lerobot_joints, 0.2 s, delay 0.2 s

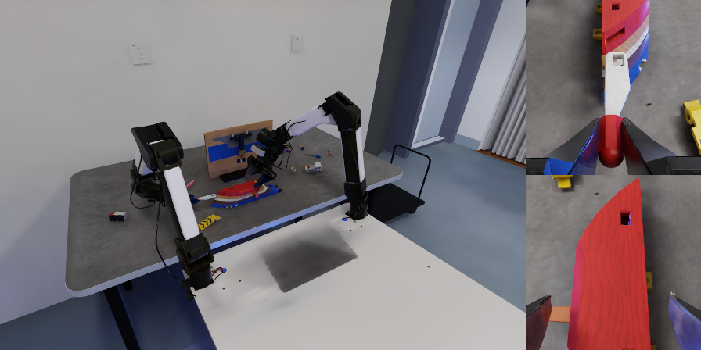R joints 29 102 66 -27 -39 -54, 302 -21 76, -2 70 -71, 100 2 0, 75. L joints 9 111 66 -57 59 107, 316 206 57, 2 -86 -51, -100 -2 -1, 15. Camera -577 430 666, 75 -43 -49, -50 -87 0
{"right_j1.pos": 28.7, "right_j2.pos": 101.5, "right_j3.pos": 66.0, "right_j4.pos": -27.3, "right_j5.pos": -39.0, "right_j6.pos": -54.1, "right_grip.pos": 85, "left_j1.pos": 9.2, "left_j2.pos": 110.8, "left_j3.pos": 65.8, "left_j4.pos": -56.7, "left_j5.pos": 59.0, "left_j6.pos": 107.1, "left_grip.pos": 17}

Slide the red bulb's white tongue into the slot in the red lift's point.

{"right_j1.pos": 31.2, "right_j2.pos": 104.2, "right_j3.pos": 65.0, "right_j4.pos": -21.4, "right_j5.pos": -38.0, "right_j6.pos": -50.9, "right_grip.pos": 86, "left_j1.pos": 9.2, "left_j2.pos": 110.8, "left_j3.pos": 65.8, "left_j4.pos": -56.7, "left_j5.pos": 59.0, "left_j6.pos": 107.1, "left_grip.pos": 0}
